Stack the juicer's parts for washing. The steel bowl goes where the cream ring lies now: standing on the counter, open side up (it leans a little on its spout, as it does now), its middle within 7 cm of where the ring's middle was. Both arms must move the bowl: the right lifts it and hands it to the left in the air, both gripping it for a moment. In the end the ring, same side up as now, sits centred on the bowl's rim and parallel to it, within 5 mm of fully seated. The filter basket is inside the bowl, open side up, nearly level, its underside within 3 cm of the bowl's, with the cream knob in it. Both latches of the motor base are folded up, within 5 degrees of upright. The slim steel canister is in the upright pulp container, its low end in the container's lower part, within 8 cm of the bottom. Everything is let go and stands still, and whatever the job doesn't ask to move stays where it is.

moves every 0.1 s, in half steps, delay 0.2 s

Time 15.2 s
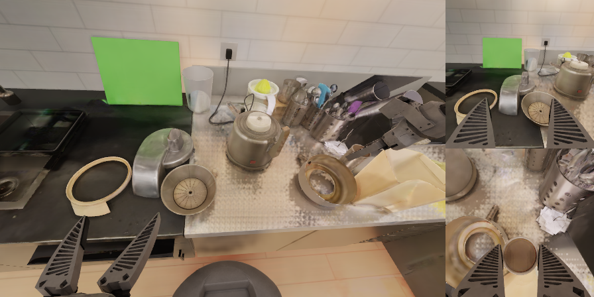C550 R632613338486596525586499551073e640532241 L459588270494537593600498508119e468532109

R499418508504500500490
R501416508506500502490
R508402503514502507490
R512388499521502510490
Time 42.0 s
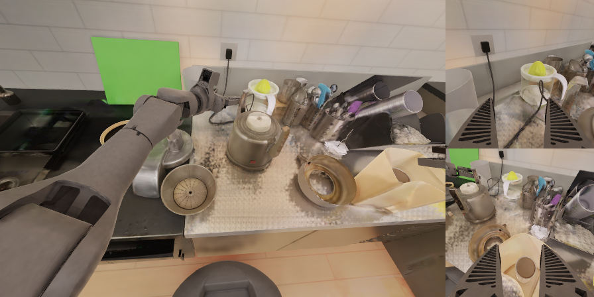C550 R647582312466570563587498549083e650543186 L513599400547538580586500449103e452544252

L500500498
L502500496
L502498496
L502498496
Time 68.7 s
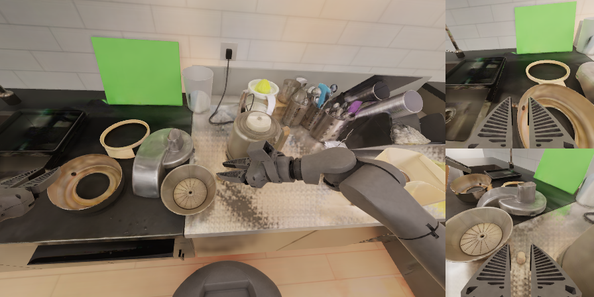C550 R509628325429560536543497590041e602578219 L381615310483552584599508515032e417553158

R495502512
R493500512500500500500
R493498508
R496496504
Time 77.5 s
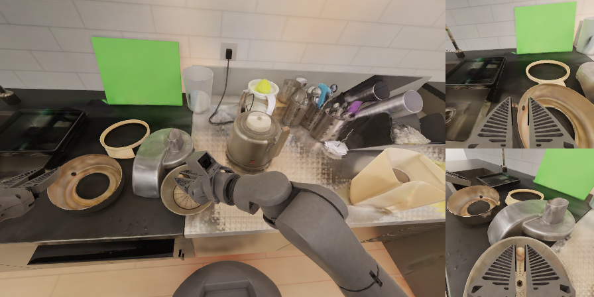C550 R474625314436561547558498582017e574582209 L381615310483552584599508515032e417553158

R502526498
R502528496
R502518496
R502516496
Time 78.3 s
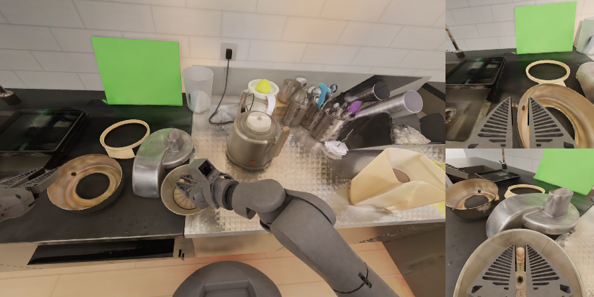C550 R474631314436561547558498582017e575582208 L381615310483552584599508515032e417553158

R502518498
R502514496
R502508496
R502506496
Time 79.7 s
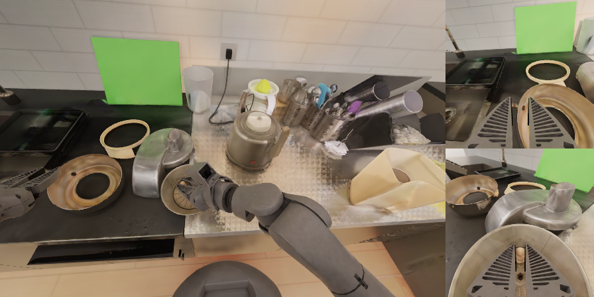C550 R474635314436561547558498581021e575583207 L381616311482552584598508516032e417553160

R513464493 L502460578494492496500
R517458489 L498464578494490494500
R513476491 L496472552498494496500
R521472487500502500500 L496480554498494498500
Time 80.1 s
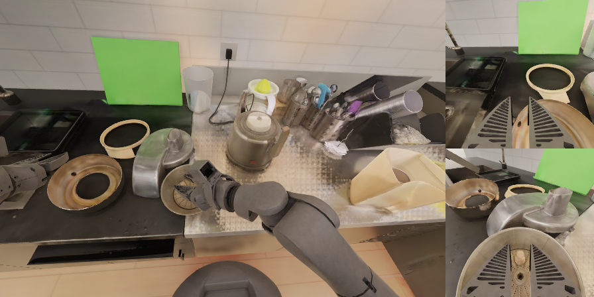C550 R475629313436561547558497581038e576583206 L382611325479558579597505522032e414555175

R533458482500504502500 L500496562494490496500
R538448479 L500486578494490494500
R523470482 L500482554498494496500
R535484481500508500500 L498496552498492496500
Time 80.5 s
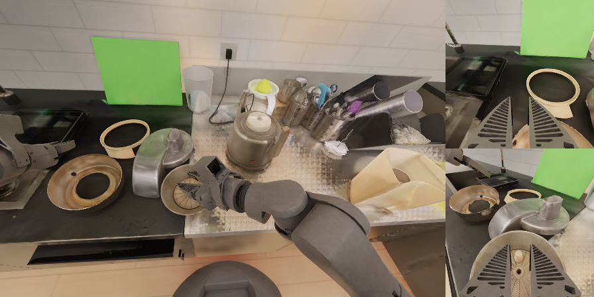C550 R480622311436560549559497580038e578583204 L382610334477561576596504526032e414556187

R556488476502514502500 L502522560494490494500
R568488471504514502500 L501524572495488492500
R542498477502508502500 L497506548498492496500
R541498481502510502500 L501516542498494496500
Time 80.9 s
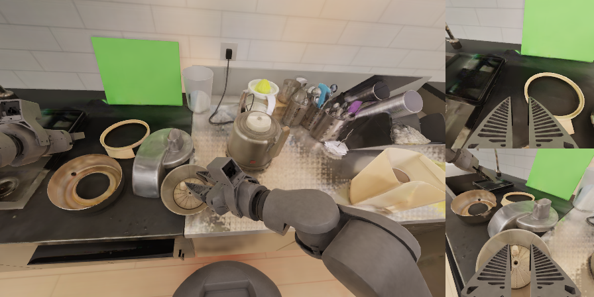C550 R488617307439558553564497577038e581584197 L382613345475565572595502531032e416556202

R558492480504514502500 L501542544494492496500
R568490473504514504500 L502550554494490494500
R542498479502508502500 L499524538498492496500
R542498477502510502500 L500518532498494496500
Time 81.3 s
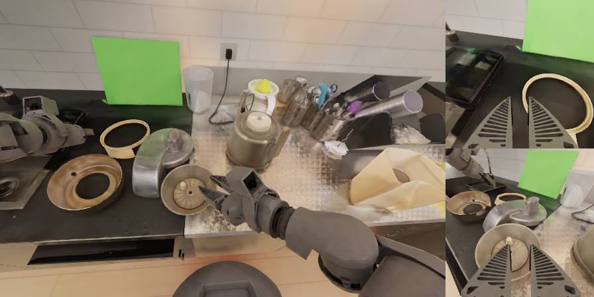C550 R499615304442556560570496571038e586584186 L382620353473568568593500536032e419554214

R558490478504514502500 L500532534496494496500
R568490473504516504500 L503538540496492494500
R568492469504514504500 L504516528498496496500
R569492467504514504500 L507498517
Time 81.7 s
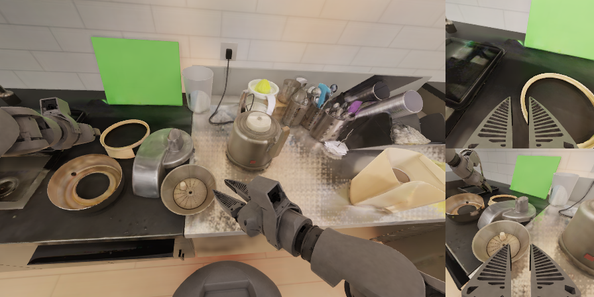C550 R511612300447552567577496564038e590581171 L382628360472572564591499542032e422551224

R567494467504516504500 L504496506
R565494467504516504500
R567492467502516504500
R567492467502514504500
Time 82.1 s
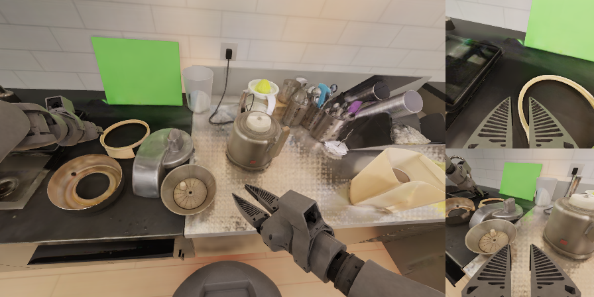C550 R523610295452548573582496557038e594575157 L382628362472572564591498542032e423549227

R565492467504514504500
R558492468502514504500
R550494472502512506500
R540494479502510504500
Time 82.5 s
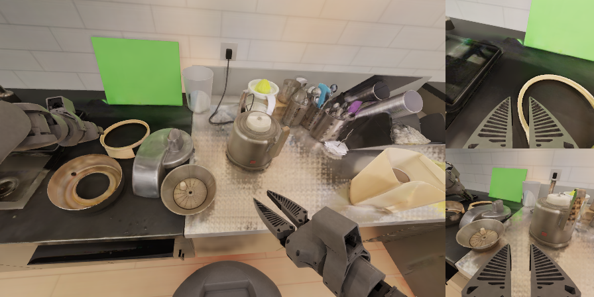C550 R537608290459545579588495548038e596566143 L382628362472572564591498542032e423550227

R533500482500508504500
R527498486500508504500
R521496487500506502500
R519496491500504502500
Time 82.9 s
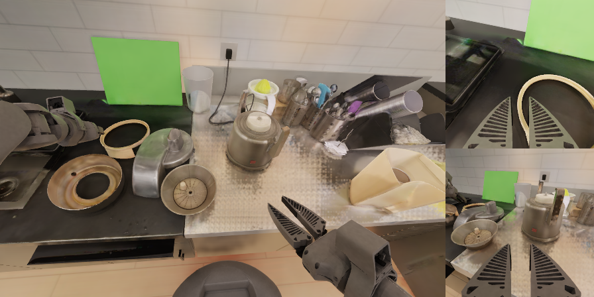C550 R545607287463543582591497542038e596559135 L383628362472572564591498542032e423550228

R516496495502504502500
R510496495
R512500495500504502500
R512498495
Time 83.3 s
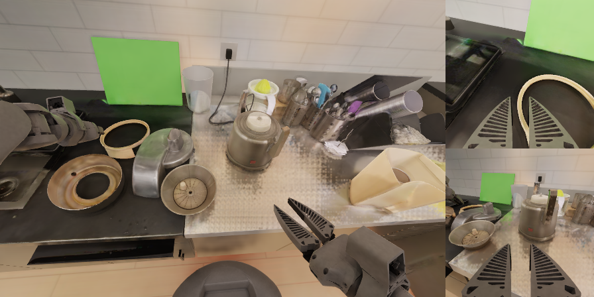C550 R548606285465542584592497540038e596556132 L383628362472572564591498542032e423550228

R512498495
R510498497500504502500
R504498498
hold
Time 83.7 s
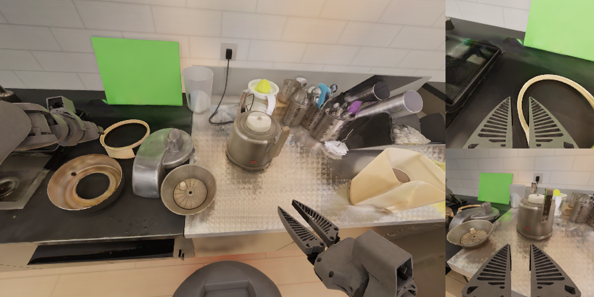C550 R551606284466542584592497538038e596554130 L383628362472572564591498542032e423550228

hold
hold
L498516506
L495530512
L495530512
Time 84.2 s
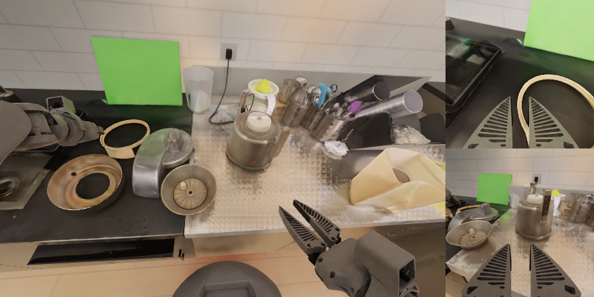C550 R551606284467541585593497538038e596553130 L382629362472572564591498542032e423549228

L497516510
L497512508
L498514506
L498514506
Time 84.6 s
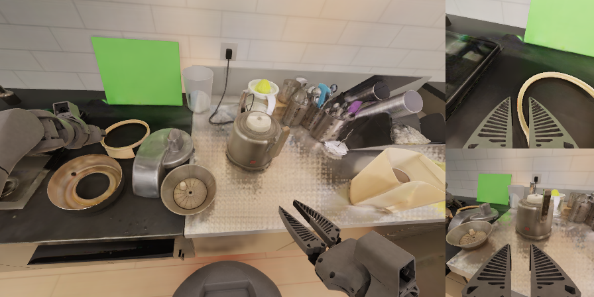C550 R551606284467541585593498537038e596553130 L382634364472572564591498542032e424548231

L498512506
L498508504
L500508504
L500510504
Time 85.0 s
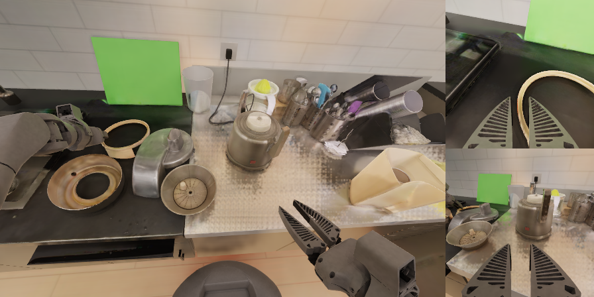C550 R551606284467541585593498537038e596553130 L381637365472572564591498542032e425546234

L500510504
L498504502
hold
hold
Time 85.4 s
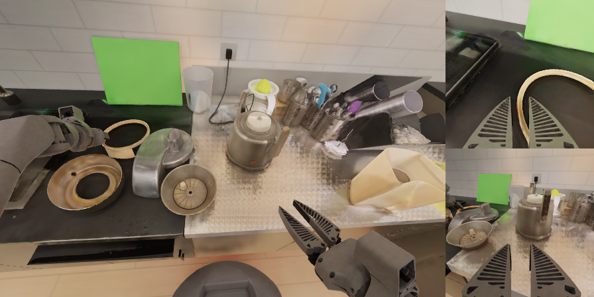C550 R551606284467541585593498537038e596553130 L381639365472572564591498542032e426545235

hold
hold
L500500500500500500468
L500500500500500500468
L500500500500500500485
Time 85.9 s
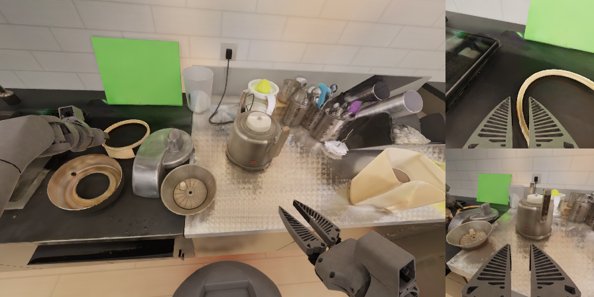C550 R551606284467541585593498537038e596553130 L381639365472572564591498542023e426545235

L500500500500500500491
L500500500500500500491
L500500500500500500491
L500476500
L500452500
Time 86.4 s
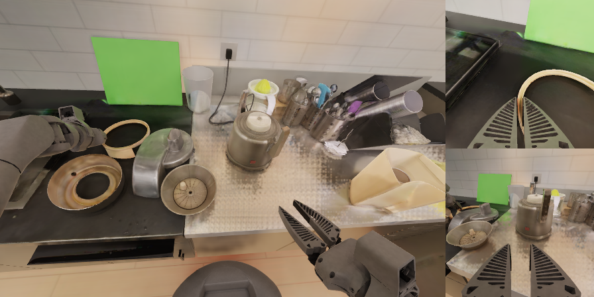C550 R551606284467541585593498537038e596553130 L381639365472572564591498542010e426545235

L496436494
L497432488502500502491
L498420478504504506491
L500412466503506508491
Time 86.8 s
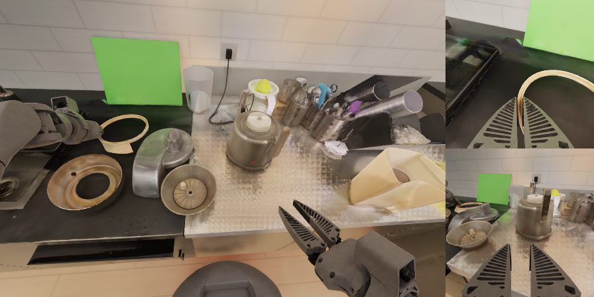C550 R551606284467541585593498537038e596553130 L381628366472571564591498542010e424547231

L498420442503508508491
L499432424503510510491
L498466414501508510491
L502488416501506508491
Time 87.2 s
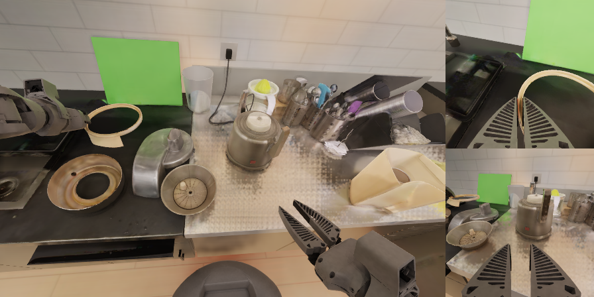C550 R551606284467541585593498537038e596553130 L381610359472567569593500538010e419551219

L504498422502506506491
L504504422500506506491
L504508420500506506491
L506510422500506506491e485496409
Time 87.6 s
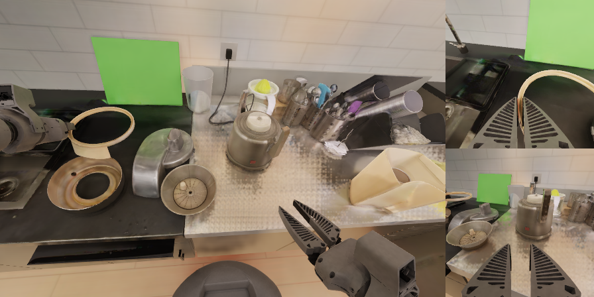C550 R551606284467541585593498537038e596553130 L381605344471563572594504534010e416556202

L508510422502506506491e487490405
L498508420501506508491
L504514422502506506491
L507516424502506504491
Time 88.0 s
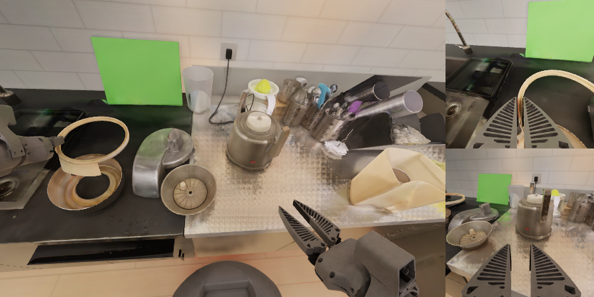C550 R551606284467541585593498537038e596553130 L381604329471561574595507531010e414556185

L507518428500506504491
L506518438500504504491
L506514450500504504491
L505514460
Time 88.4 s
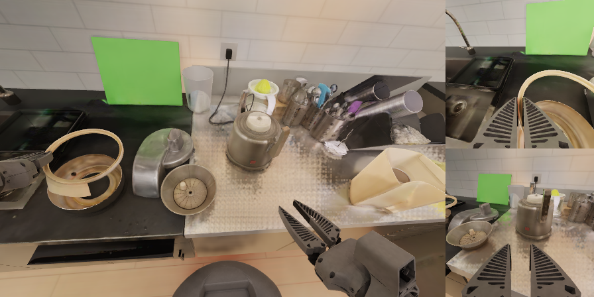C550 R551606284467541585593498537038e596553130 L381606316472559576596510528009e415555169

L502516470502502502491
L502514476
L501510480
L501506484500502502491
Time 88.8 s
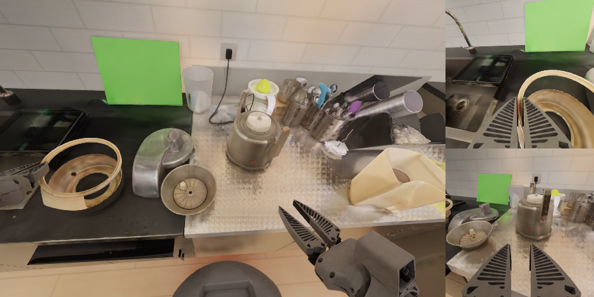C550 R551606284467541585593498537038e596553130 L381608309472557577596511526009e417554161

L501504488
L501504488
L501504490
L501504490
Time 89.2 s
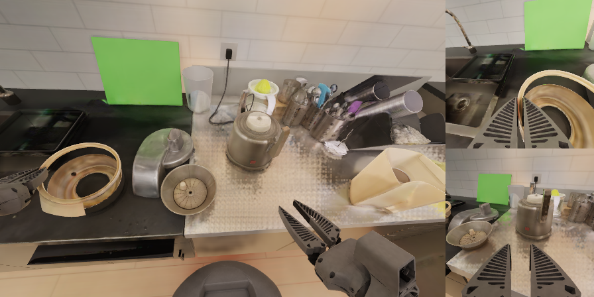C550 R551606284467541585593498537038e596553130 L381610306472557577596512525009e417553158

L501502492502500502491
L502500496
L504500498
hold
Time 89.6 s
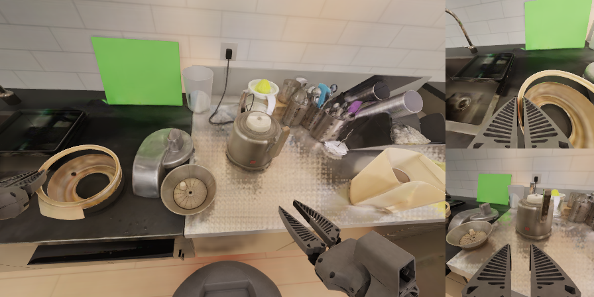C550 R551606284467541585593498537038e596553130 L381611305472556578596513525009e418553156

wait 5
L500506500499500508491
L502512500497500514491
L504518500497500510491
L500516502500500506491
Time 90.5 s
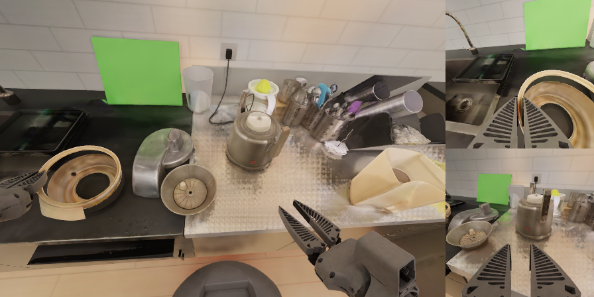C550 R551606284467541585593498537038e596553130 L382611305470556577595516525009e418553156

L492516501
L488518497
L490516497500500496491
L494516500501500492491
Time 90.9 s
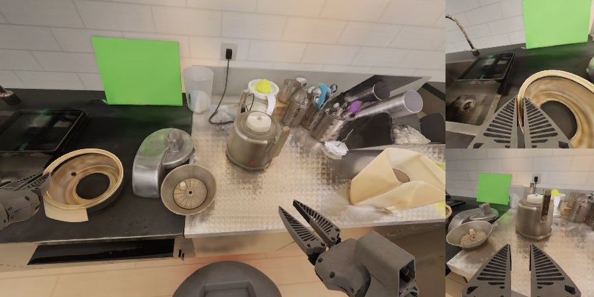C550 R551606284467541585593498537038e596553130 L381614305468555577595520525009e419554156

L494512500501500492491
L496510502502500494491
L498510502502502494491
L498512500503502492491
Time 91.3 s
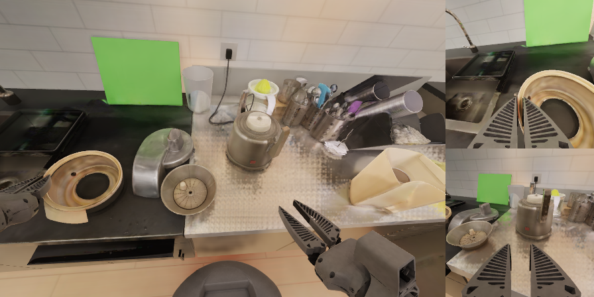C550 R551606284467541585593498537038e596553130 L380617305470555578595517525009e419554156

L496510500501500492491
L498506500
hold
hold
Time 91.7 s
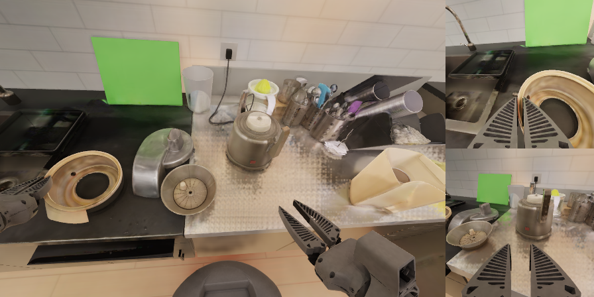C550 R551606284467541585593498537038e596553130 L380618305472555578596513525009e419554156

hold
L500502500500500500521
L500502500500500500521
L500502500500500500518
hold
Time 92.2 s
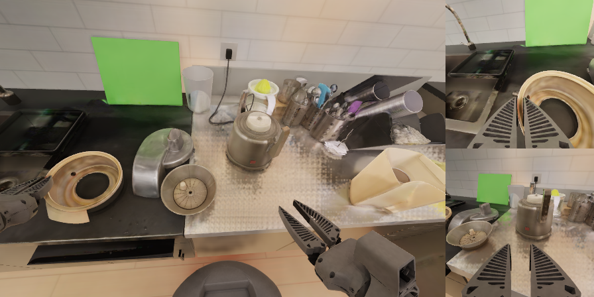C550 R551606284467541585593498537038e596553130 L380619305473556578596512525018e419554156

hold
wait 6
L508474497500500500505
L514446495500500498505
L541462493501498490500
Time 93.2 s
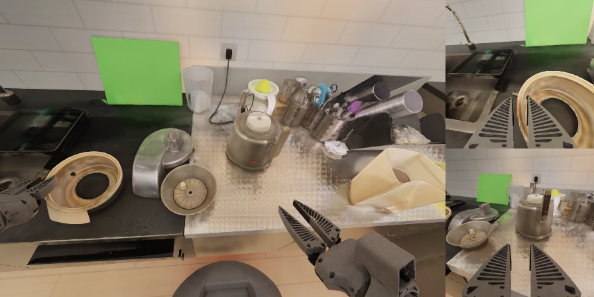C550 R551606284467541585593498537038e596553130 L380618305473556578596512525029e419554156

L567492491501498482500
L571502491501498480500
L567502491501496480500
L571504491501496480500
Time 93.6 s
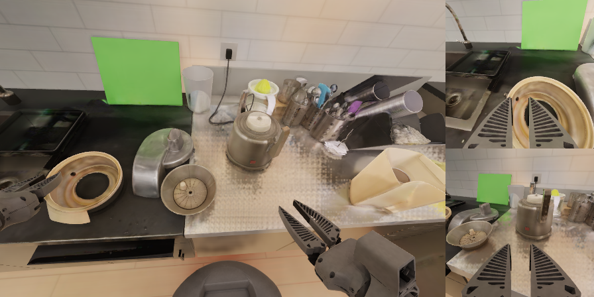C550 R551606284467541585593498537038e596553130 L389613304477557579597504526031e421555154

L573506493501496480500
L575508493501496480500
L575508493502496478500
L573508493502496478500
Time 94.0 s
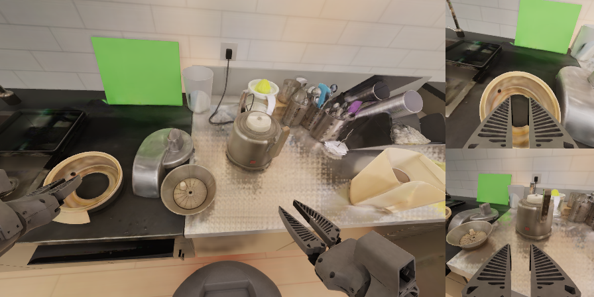C550 R551606284467541585593498537038e596553130 L403614302483559579595490528031e427561152

L573508491502496478500
L577508492502498478500
L575508491502498478500
L573508491502496478500
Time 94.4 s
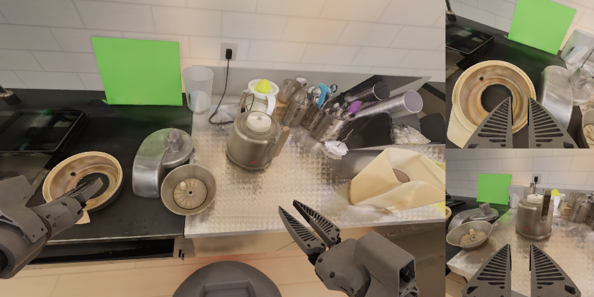C550 R551606284467541585593498537038e596553130 L417616301490560579592475531031e435566151

L575510491502496478500
L575510491501496480500
L573510489501496480500
L567506491501496480500
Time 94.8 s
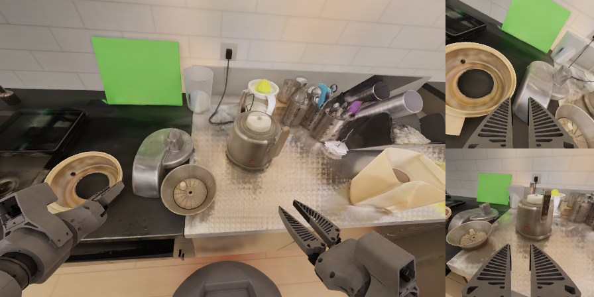C550 R551606284467541585593498537038e596553130 L432617300497560580587462532031e444570150

L555506492501496482500
L545504493501498486500
L536504495501498490500
L528502496501498492500
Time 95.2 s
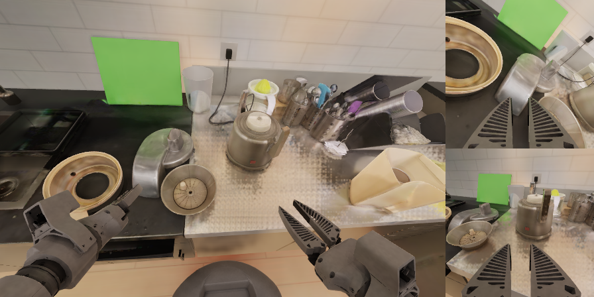C550 R551606284467541585593498537038e596553130 L445619298503559581580450533031e451572148

L522502496500498494500
L518502495500498494500
L514502495
L512500497500500496500
